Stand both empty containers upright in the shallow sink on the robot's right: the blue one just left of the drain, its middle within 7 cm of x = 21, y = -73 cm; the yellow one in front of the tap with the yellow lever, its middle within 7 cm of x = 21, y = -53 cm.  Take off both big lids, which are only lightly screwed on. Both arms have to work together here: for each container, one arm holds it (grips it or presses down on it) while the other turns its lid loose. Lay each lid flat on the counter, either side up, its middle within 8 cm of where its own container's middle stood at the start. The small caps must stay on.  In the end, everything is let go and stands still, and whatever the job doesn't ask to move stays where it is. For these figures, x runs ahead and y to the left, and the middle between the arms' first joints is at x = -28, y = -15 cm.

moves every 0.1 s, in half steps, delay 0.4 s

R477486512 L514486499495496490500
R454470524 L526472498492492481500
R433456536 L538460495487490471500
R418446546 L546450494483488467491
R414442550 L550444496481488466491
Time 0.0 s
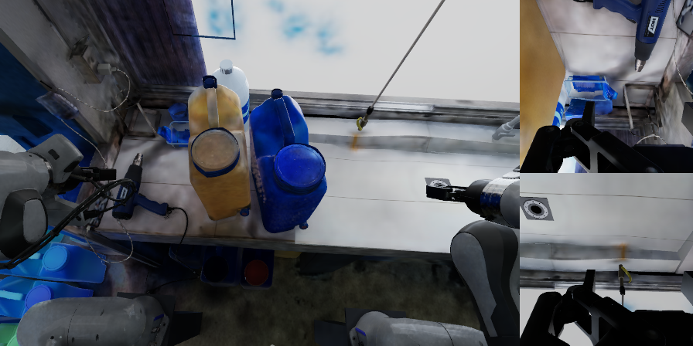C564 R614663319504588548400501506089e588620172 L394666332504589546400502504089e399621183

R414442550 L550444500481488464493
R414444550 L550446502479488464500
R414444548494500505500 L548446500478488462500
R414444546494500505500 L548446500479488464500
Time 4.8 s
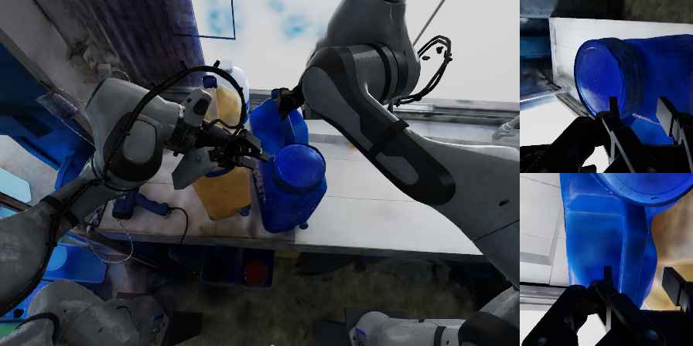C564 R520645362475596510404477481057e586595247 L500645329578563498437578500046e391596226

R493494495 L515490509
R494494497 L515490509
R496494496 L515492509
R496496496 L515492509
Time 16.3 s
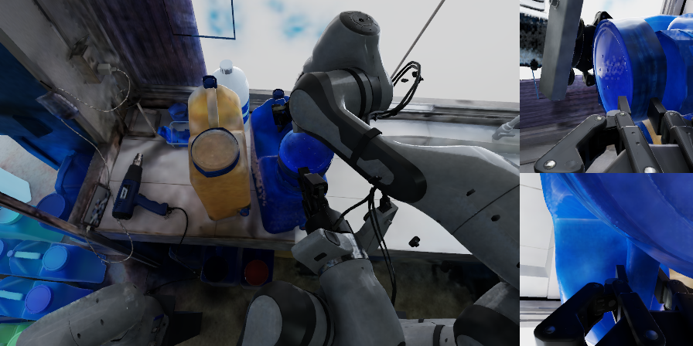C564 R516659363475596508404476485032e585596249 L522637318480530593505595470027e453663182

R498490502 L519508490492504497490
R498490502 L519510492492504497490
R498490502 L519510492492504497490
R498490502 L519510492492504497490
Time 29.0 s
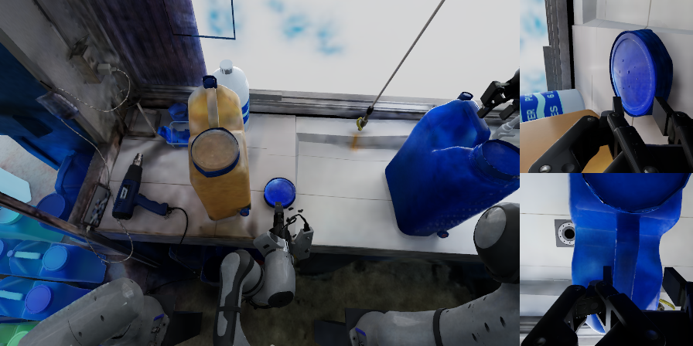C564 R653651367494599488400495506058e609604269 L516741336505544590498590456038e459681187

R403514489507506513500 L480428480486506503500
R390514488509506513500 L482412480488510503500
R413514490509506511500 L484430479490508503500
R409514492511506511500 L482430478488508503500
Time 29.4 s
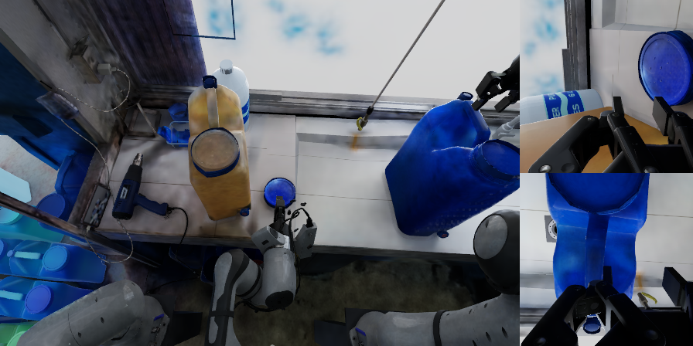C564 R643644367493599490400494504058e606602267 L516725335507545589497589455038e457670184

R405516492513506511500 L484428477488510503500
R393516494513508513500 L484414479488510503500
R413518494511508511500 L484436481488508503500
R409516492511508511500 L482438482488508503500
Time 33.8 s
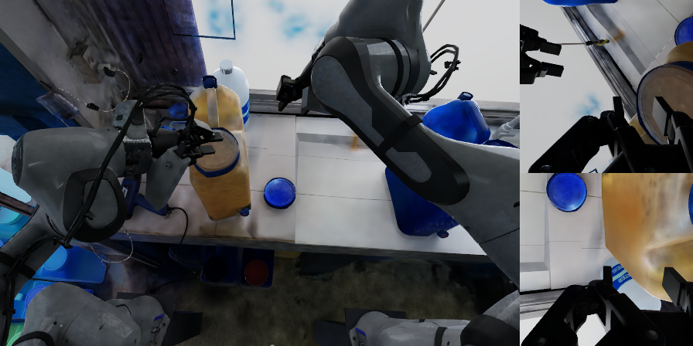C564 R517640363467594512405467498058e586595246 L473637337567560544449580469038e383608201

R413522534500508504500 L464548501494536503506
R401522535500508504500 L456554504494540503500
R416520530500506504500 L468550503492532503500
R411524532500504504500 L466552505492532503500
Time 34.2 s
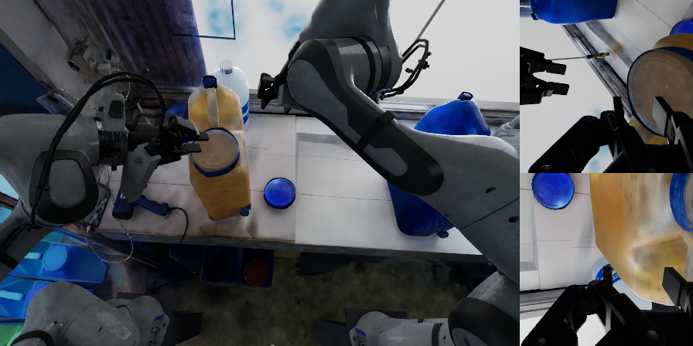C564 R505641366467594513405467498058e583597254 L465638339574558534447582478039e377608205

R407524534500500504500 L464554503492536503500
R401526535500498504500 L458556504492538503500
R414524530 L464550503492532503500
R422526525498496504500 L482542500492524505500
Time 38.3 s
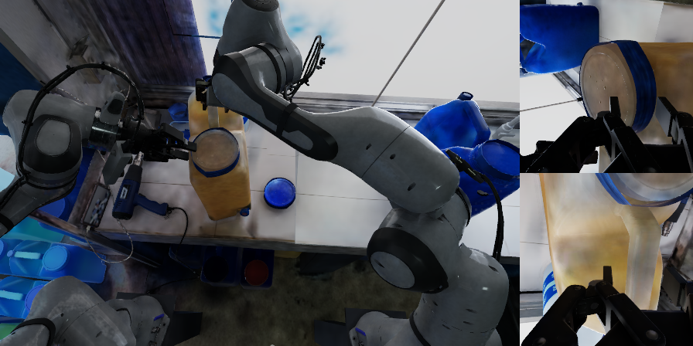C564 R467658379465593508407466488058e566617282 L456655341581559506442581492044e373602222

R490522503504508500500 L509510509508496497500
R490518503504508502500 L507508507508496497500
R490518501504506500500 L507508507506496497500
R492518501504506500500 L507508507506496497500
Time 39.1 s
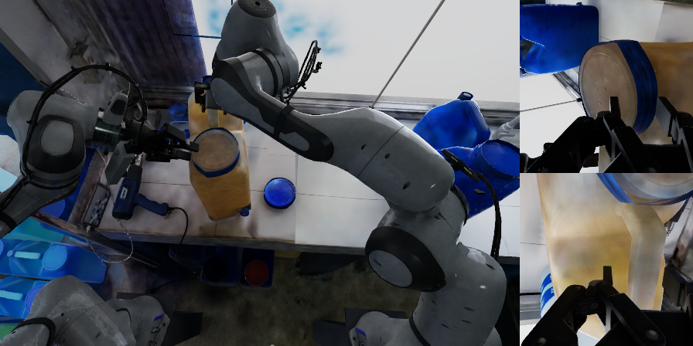C564 R466661379465593508407466488058e566618283 L457656342581559506442581492044e373602223

R494518499502506500500 L504506502
R494518499502506500500
R494518499502506500500
R494518499502506500500
R494516497
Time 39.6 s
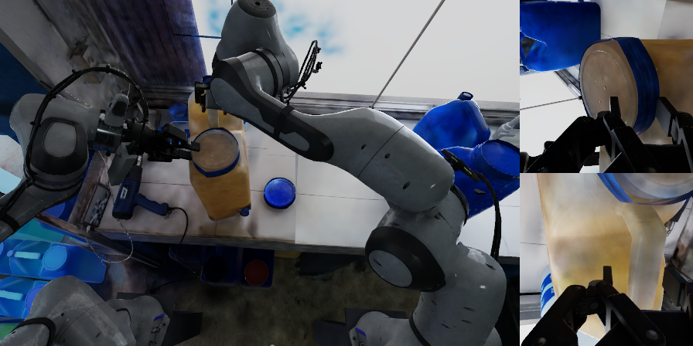C564 R466661379465593508407466488058e566618283 L458657342581558508443582493044e373602223

R495510494
R499502494
R504496496
R506492495
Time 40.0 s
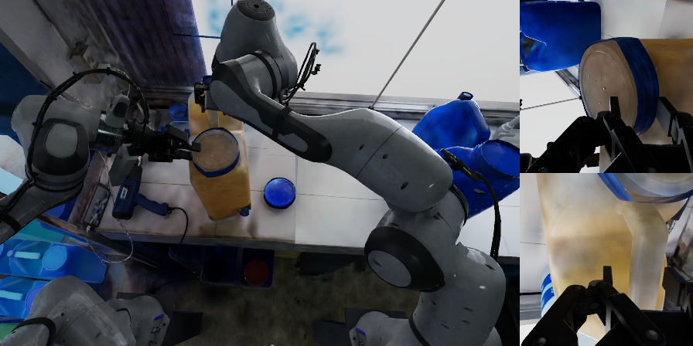C564 R466662380465593509407466489058e565618283 L458657343581557508443582493044e373602223

R506492497
R504494496
R504494496500500500460 L500498498500500500460
R504496496500500500460 L500498498500500500460
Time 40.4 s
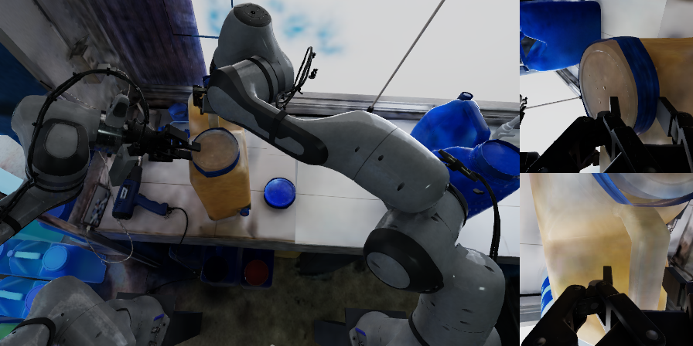C564 R465664380465593510406466490058e565618282 L458657343581557509443582494044e373602223

R504496496500500500460 L500498498500500500460
R504496496500500500460 L500498498500500500468
R506498495500500500463 L500498498500500500468
R508498495498500500465 L500498498500500500468
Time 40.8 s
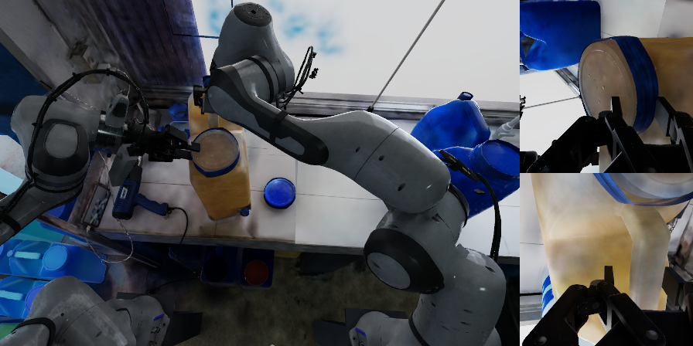C564 R465663380465593510406466490051e565617282 L458657343581558509443582494037e374602223

R508498495498500500465
R506498495498500500465
R506498495
R506498495
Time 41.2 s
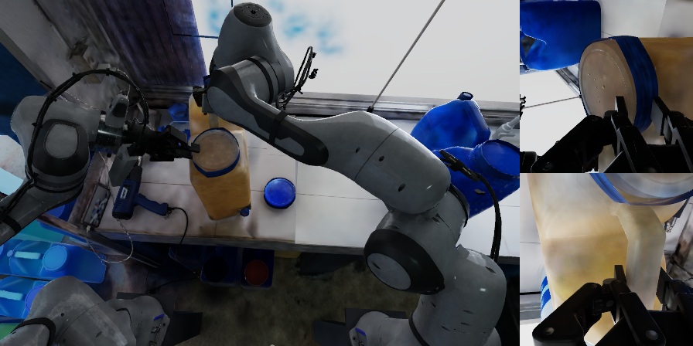C564 R465663380465593511406466490035e565617282 L458657343581557509443582493032e374602222

R506498495
R506498495
R506498495
R506498495
R506498497
R506498497
R504498498
R504498500
R504498500
R504498500
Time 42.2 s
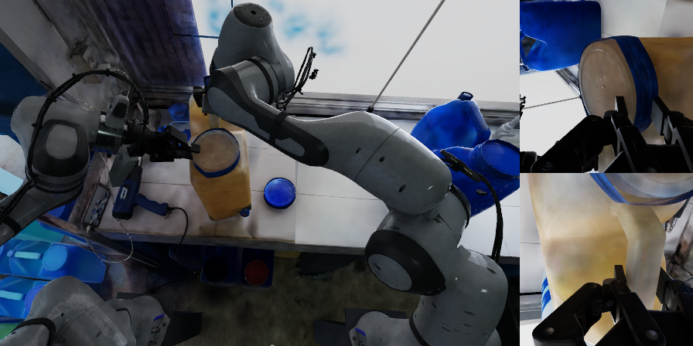C564 R465663379465593511406466490035e565617282 L458657342581557509443582494032e373602222

R504498500
R504498500
R504498500
R504498500
R504498500
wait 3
L498500502500500500515
L498500502500500500515
L498500502500500500515
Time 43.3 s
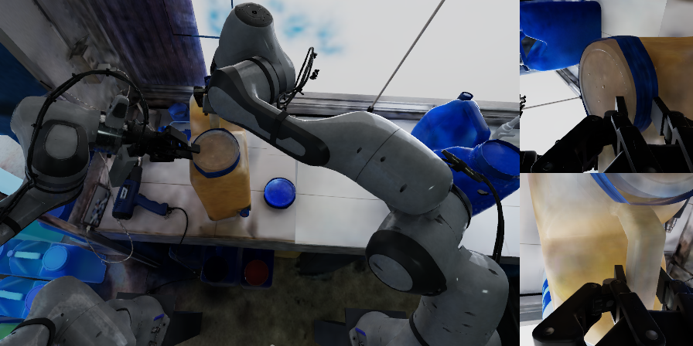C564 R465663379465593510406466491035e566617281 L458657342581557509443582493032e373602222

L500502502500500500508
L502506502
R498500496 L502510502
R498500496 L502510502
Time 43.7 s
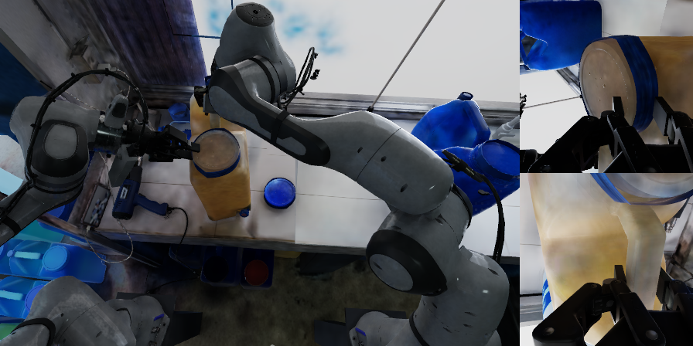C564 R465663379465593510407466491035e566617282 L458656342582557509443582494042e373602222

R498500496 L502510502
R498500496 L502510502
R498500496 L502510502
R498500496 L502510502
R498500496 L506510501
R498500498 L508508501
L508504499
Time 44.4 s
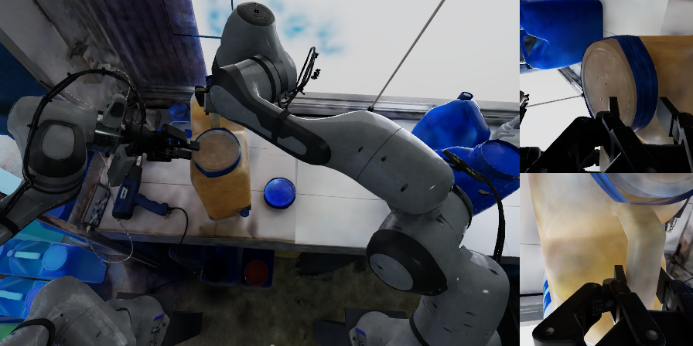C564 R466663380465593510407466491035e566617282 L457656342582557510444582494046e373602222

L506500499
L506498499
L506498499
L506498499
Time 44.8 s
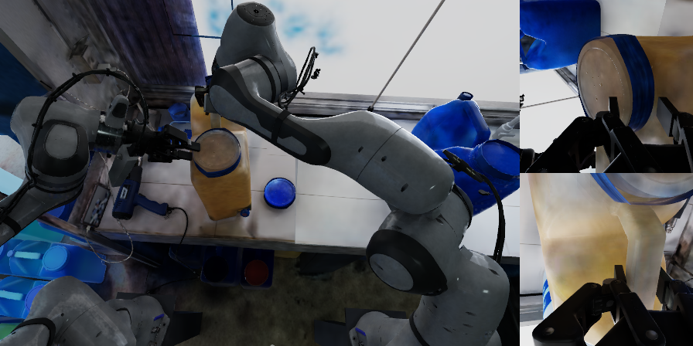C564 R466663379465593510407466491035e566617282 L458657343581558509443582493046e374602222

L506498499
L506498499
L504498500
hold
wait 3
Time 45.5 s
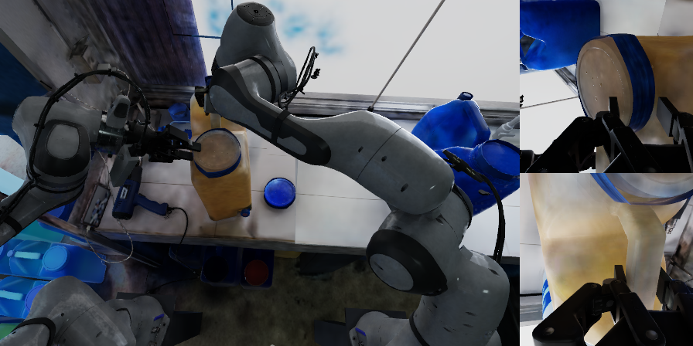C564 R466663379465593510407466490035e566617282 L458657343581558509443582493046e374601223

L502498500500500498460
L502498500500500498460
L502498500500500500460
L500502500500500500466
L498504500500502500469
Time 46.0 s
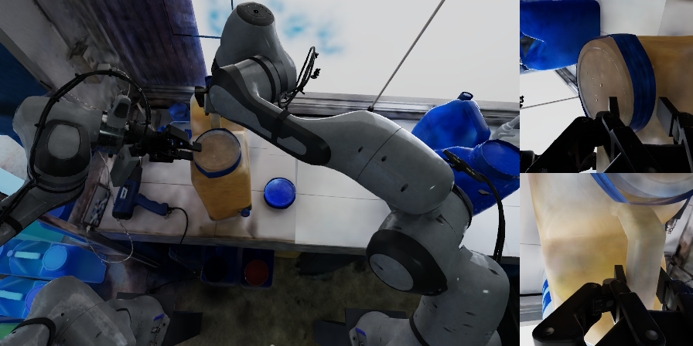C564 R466663379465593510407466490035e566617282 L458657343581558509443582493043e373601223

L498504500500502500469
L498504500500502500469
L498504500
L498504500
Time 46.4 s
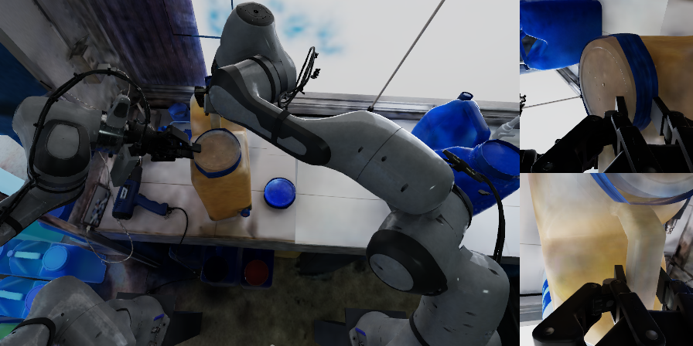C564 R466663379465593510407466490035e566617282 L459657343582557509443582493032e373602223

L498504500
L498504500
L500504498
L500502498
L500502498
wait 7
L500502498500500502515
L500502498500500502515
L500502498500500502515
L500500498500500500508
L500496498
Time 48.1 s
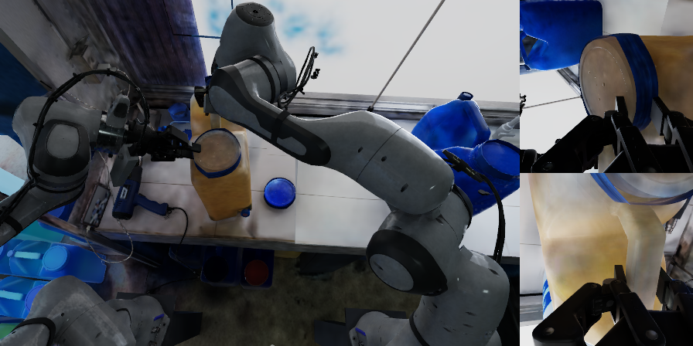C564 R466663379465593510406466490035e566617282 L458657343582557509444582494032e373602223

L498494498
L498492498
L498492498
L498492498
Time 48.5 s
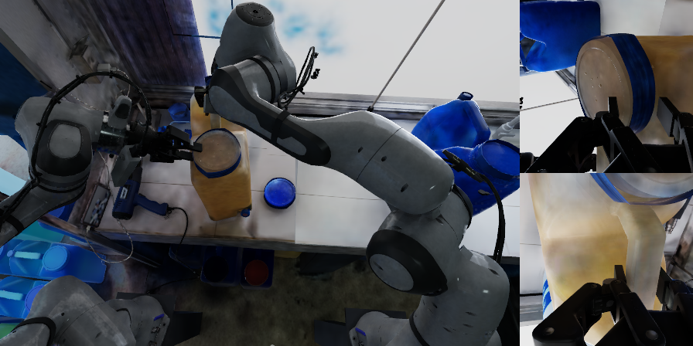C564 R466663379465593510406466490035e566617282 L459658343581557509443582495046e374601223

L498492498
L498492498
L502494498
L504496498
L506496497
L506496497
L506496497
L506496497
L506496497
L504498498
L504498498
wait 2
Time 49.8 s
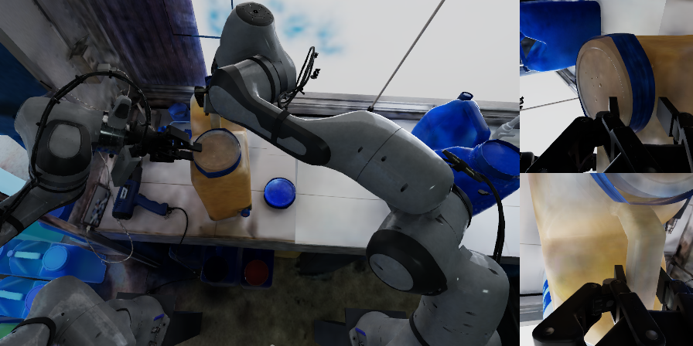C564 R466663379465593510406466491035e566617282 L459658343582557509443582495046e374601223

hold
L500500500498498500460
L500500500498498500460
L500500500500498502460
L498504500500500502466
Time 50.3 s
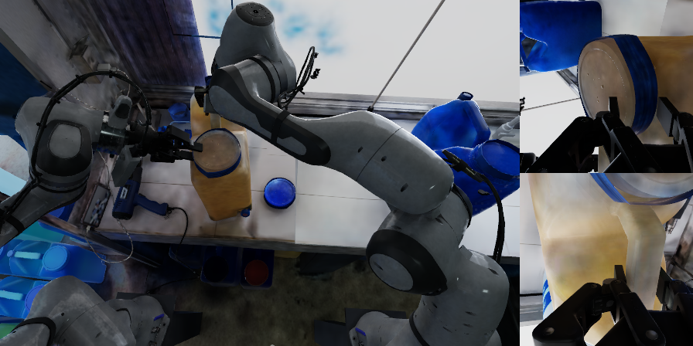C564 R466663379465593510406466491035e566617282 L459658343582557509443582494046e374601223

L498504500500500502467
L498504500500500502467
L498504500
L498504500
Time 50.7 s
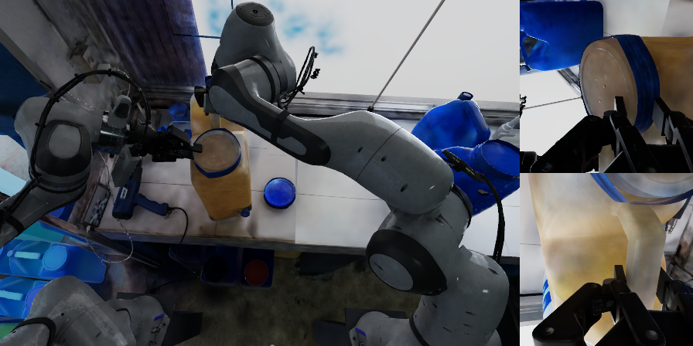C564 R466663379465593510406466491035e566617282 L459657343582556509444583493034e374601223

L498504500
L498504500
L498504500
L498504500
L498504500
L498504500
L498504500
L498504500
L498504500
L498504500
L498504500
L498504500
L500504500
L500504500
L500504500
R500508500 L503504488502488500490
R500518500 L506504475502476498490
R500518500 L507504469502462496490
R500518500 L511504463501452492490
R500518500 L514504459501448488490
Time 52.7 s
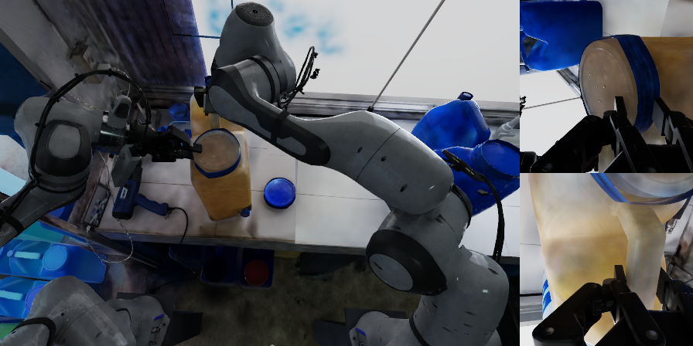C564 R465663379465593510406466490035e566617282 L459657343582557509444582493034e373602222

R500518500 L518506454499448486490
R500518500 L524506452499450486490
R500518502 L528506449497452488490
R502518502 L530506451495452490490
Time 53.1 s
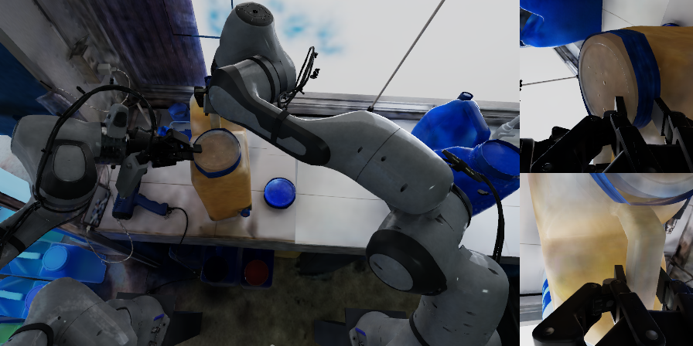C564 R465663379465593510406466490035e566617282 L459657342578557526445582485033e373605213

R500518502 L532506455495452492490
R500518502 L534506459495452492490
R500518500 L537506463497452492490
R500518500 L537506467495454492490
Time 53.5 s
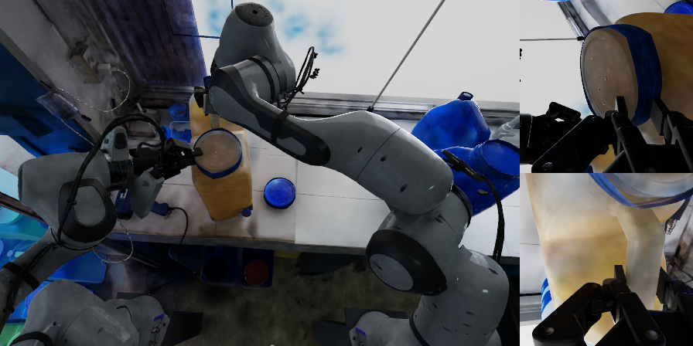C564 R465663379465593510407466490035e566617282 L460657339567554550454584471031e376612200

R500518500 L539506468495452492490e613560418
R500518500 L540506470495452490490e629578414
R500518498 L536506475495452492490
R500518498 L534506479499452492490
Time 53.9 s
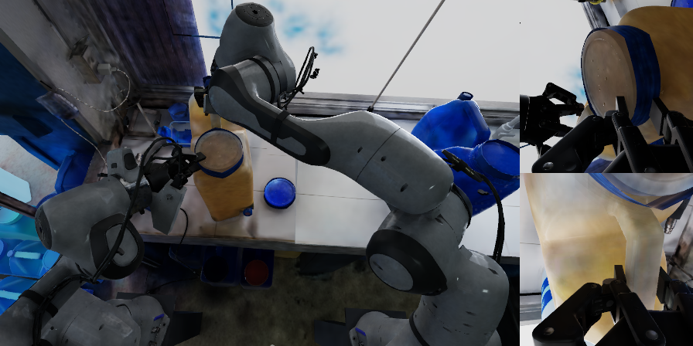C564 R465663379465593510407466490035e566617282 L462657336554553565462585462031e384617190

R500518498 L532504481501452490490
R500518496 L531502483507454489490
R500518496 L529498483511454491490
R499518494 L527496486513454491490e605664462
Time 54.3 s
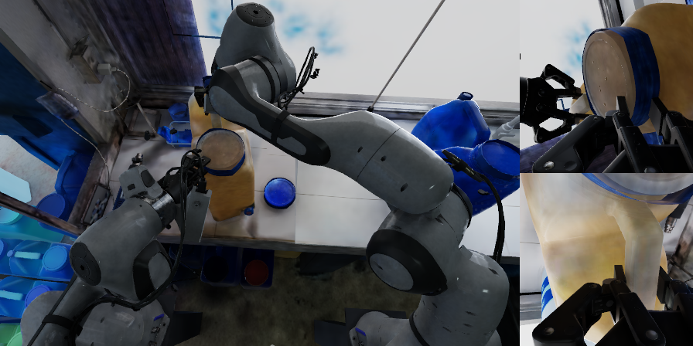C564 R465663380465593510407466490035e566617282 L465657334536551578475586455029e401627179

R499518494 L527492486515452493490
R499518492 L531488487517452492490
R499518492 L535484489520452494490e583646505
R499518492 L535478493518450494490e582614519
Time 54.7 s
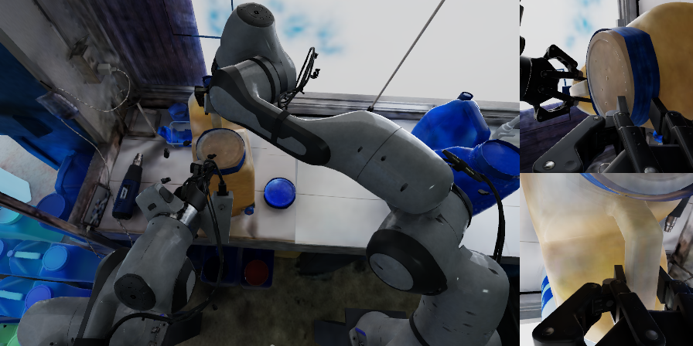C564 R465663380465593511407466490035e566617282 L468657333517546587488589456029e418645171

R499518492 L536472495514450495490
R499518490 L536456499507454493490
R501518490 L532448501505460493490e576512537
R501518490 L528450503504472496490e553482529
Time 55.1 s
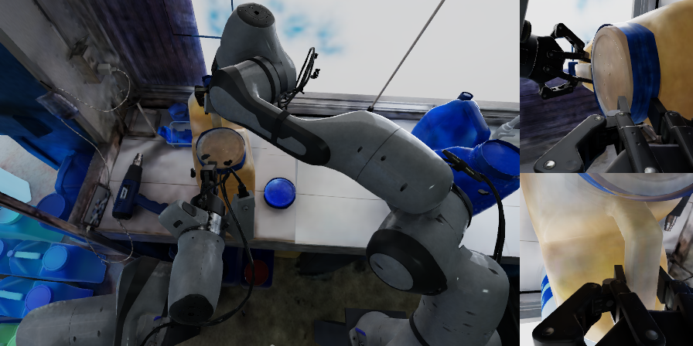C564 R465663380464593511407465490035e566617282 L470656332495538592498593462027e431665169

R501502488 L522440502501484494490
R503488486 L520432500497496492490
R503488486 L518448498493500491490e503432506
R503488486 L520468496491502491490e496436502
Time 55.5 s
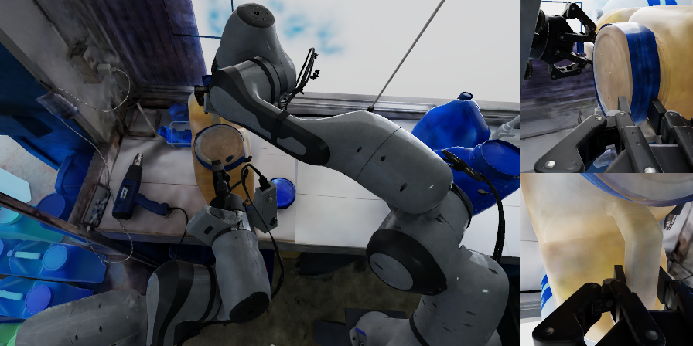C564 R465663381464593512407465490035e566617282 L472653332473532591506595468027e441674173

R503488486 L524488496489504491490
R503488486 L526498496489506489490
R503488486 L526498494491506491490
R503488486 L523496492493506491490
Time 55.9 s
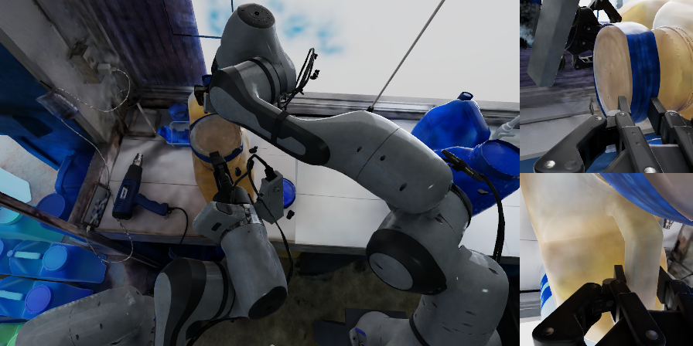C564 R465663381464592512407465490035e566617282 L472644332467528590507596472027e445672175

R503488488 L523496492493506493490
R503488492 L525494490493506493490
R504488498 L525494490493506493490
R504488502 L525496490493506491490
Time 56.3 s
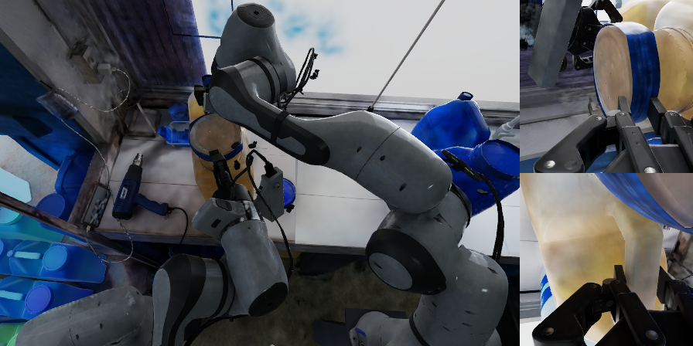C564 R465663380464593511407465490035e566617282 L472644333467530589508595471027e445669175

R504488504 L523496492493506491490
R502488504 L523496492493506491490
R502490504 L523496492493506493490
R502490504 L523496492493506493490
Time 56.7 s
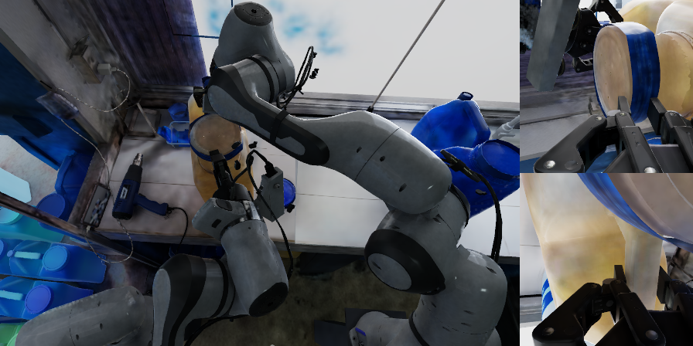C564 R465663379465593509406466491035e565617282 L472644333467530589508595471027e445669175

R502490504 L523496492493506493490
R502490504 L523496492493506493490
R502490504 L523496492493506493490
R502490504 L521498492493506493490
R502492502 L515500493493504493490
R500494500 L510504495493502495490
